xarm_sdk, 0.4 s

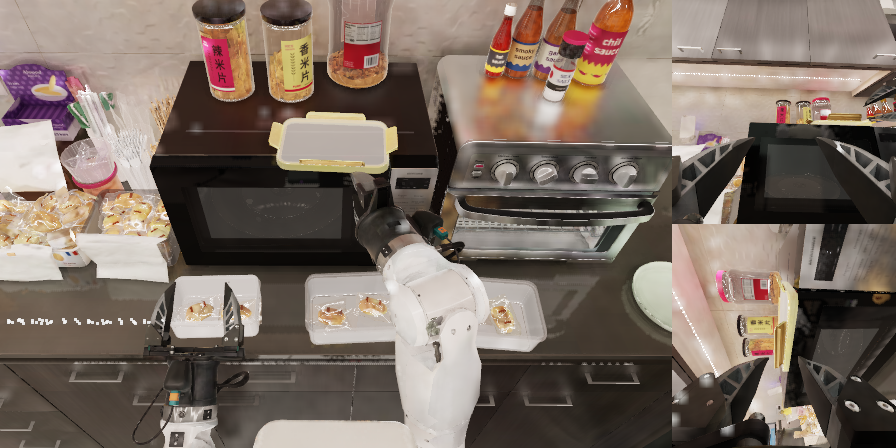R 539 -22 328, 91 38 -13, -13 -4 -99, 37. L 398 214 241, 88 2 47, 1 -100 3, 76. Camera 0 3 854, 66 1 -75, 2 -100 1
right.set_servo_cartesian([538.9, -21.8, 328.3, -97.7, 0.6, -67.5])
right.set_gripper_position(414)
left.set_servo_cartesian([397.7, 214.5, 240.5, 3.1, -61.6, 177.8])
left.set_gripper_position(850)

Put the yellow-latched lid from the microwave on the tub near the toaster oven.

right.set_servo_cartesian([550.5, 0.4, 335.8, -99.2, 2.7, -69.0])
right.set_gripper_position(368)
